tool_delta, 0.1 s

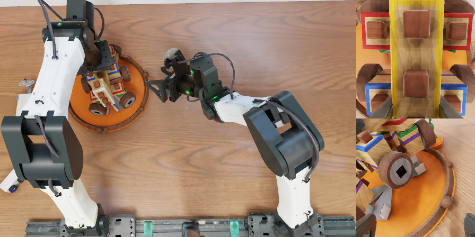R -67 792 399, -84 36 41, 53 34 78, 75. L -226 738 406, -3 97 26, 96 -5 29, 31. Camera 887, 0 95 32, 100 0 0

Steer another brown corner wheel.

R498498502500499500501 L496489505505501503469
